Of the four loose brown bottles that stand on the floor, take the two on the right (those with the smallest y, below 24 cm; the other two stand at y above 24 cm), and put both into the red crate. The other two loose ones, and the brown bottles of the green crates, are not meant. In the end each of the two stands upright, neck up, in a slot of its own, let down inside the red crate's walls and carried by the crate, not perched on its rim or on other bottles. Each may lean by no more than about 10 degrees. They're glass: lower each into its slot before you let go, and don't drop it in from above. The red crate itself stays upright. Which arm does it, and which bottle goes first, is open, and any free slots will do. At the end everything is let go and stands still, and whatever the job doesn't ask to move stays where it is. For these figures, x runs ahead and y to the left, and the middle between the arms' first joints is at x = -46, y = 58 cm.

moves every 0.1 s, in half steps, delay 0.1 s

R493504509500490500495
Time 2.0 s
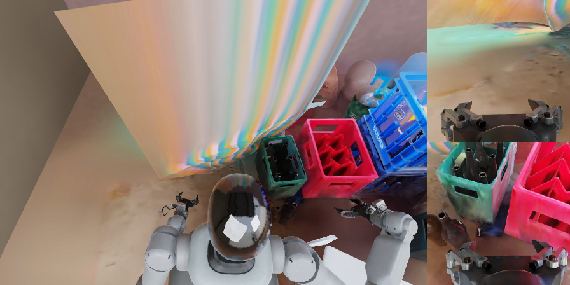C558 R663798349479581554590495543097e634750235 L464870388514559580598502481097e435787249

R486508516500480500495
R470514529498464498486e547444529
R459522535498450498488e562422545
R454528532495446497483
R451532526493446497489
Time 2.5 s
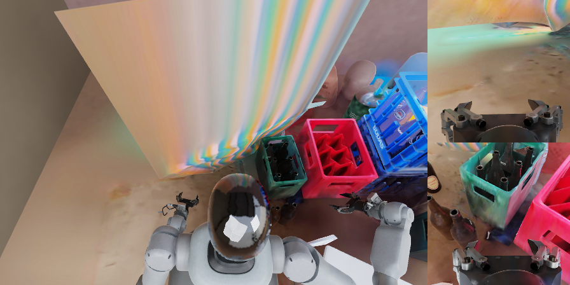C558 R654802356462582544570494571079e643739244 L464870388514559580598502481097e435787249

R442532519493444495487e550418573
R441532513495444493492e547404578
R436534504493444493491
R433536499493446493494
R428538493492446491494
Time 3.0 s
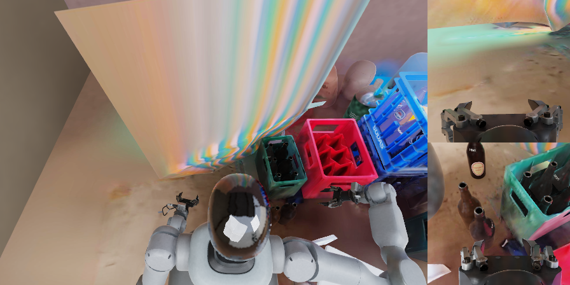C558 R638809360449584520526493596063e652720263 L464870388514559580598502481097e435787249

R423540486492444491500
R426536481492448491500
R434530480492454491500
R453520485495468495500
R470512489497480496500
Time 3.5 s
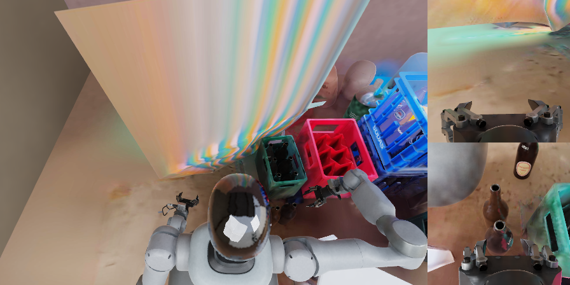C558 R621817357452588496485497599060e654703283 L464870388514559580598502481097e435787249

R487508494498492498500
R493502497
hold
hold
hold
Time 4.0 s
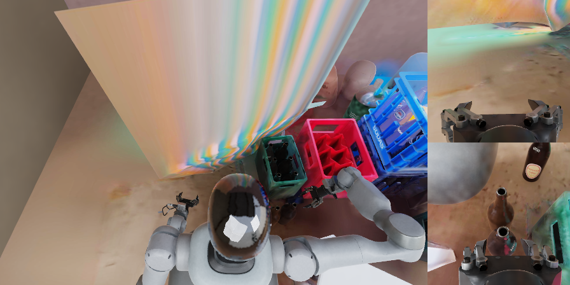C558 R619818356453588493482498598060e653701289 L464870388514559580598502481097e435787249

R489524498
R475546498
R470554493
R470552493
R477538494
R483526497
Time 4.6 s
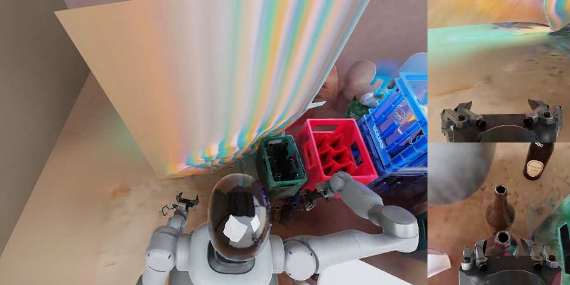C558 R613829355452588493482498598060e652701295 L464870388514559580598502481097e435787249

R492512501502500500460
R498504500500500498460
R498500500500500500460
R498500502500498500471
R498498502500500500476
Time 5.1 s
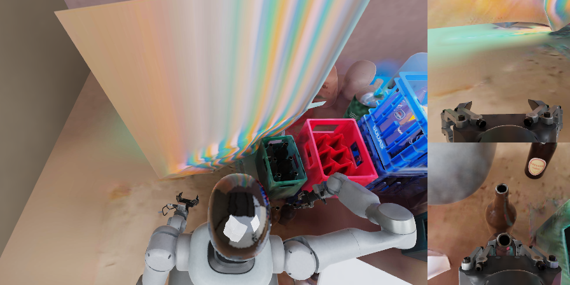C558 R612831355453588493482498598025e652701296 L464870388514559580598502481097e435787249

R498498500500500500476
R498500500500500500476
R498466500
R498432500
R493402507
R491390508
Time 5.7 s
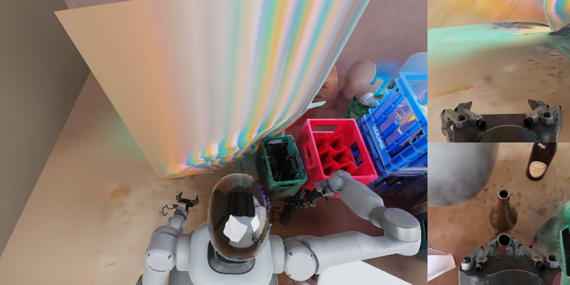C558 R613820355454589491482500598025e653701290 L464870388514559580598502481097e435787249

R491432508
R493478509
R496496503
R498496502
R497496505
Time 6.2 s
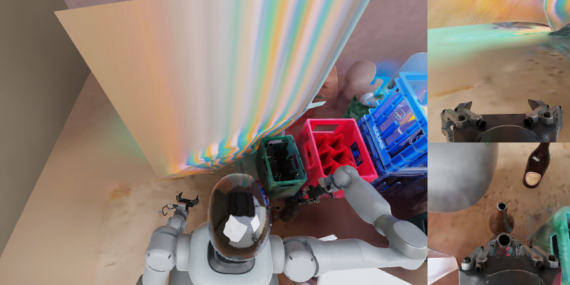C558 R612812355453588492482499598025e654704281 L464870388514559580598502481097e435787249

R497496505
R497496505
R497496505
R499496504
R499496504
R497496505
R497496505
R499496504
R499472506502502502490
R501450508502504502490
R507410521504510501490
R513378530504516501490
R516378536506516501490
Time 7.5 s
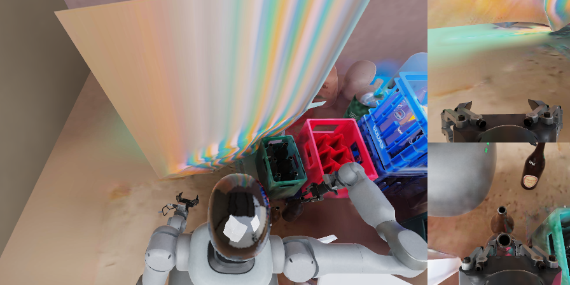C558 R615796356453588494489501599025e654706275 L464870388514559580598502481097e435787249

R516392534506514501490
R517406528504512501490
R519422519500512500490
R531414515496516499490
R537392527498518498490e477376510
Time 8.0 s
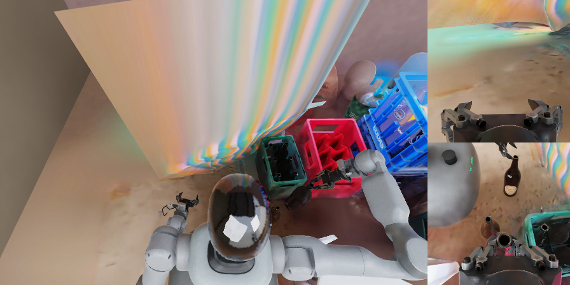C558 R618772362451587501501499600025e653698273 L464870388514559580598502481097e435787249

R548376547501524496490e468370517
R556378556501528494490
R558390572501534496490
R560396584502536498490e459414549
R565416601504542497490e457426563
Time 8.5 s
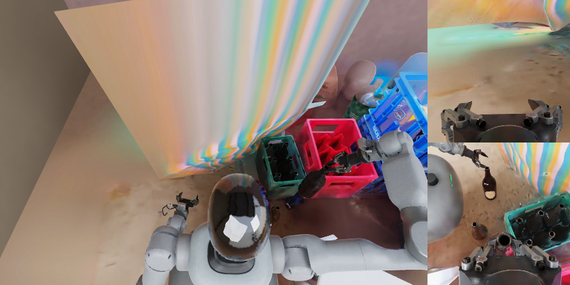C558 R630744377453587513527500596025e646675281 L464870388514559580598502481097e435787249

R573434612503548493490
R573456616501548496490
R570464619504548497490
R573472614504548497490
R574476606504546499490
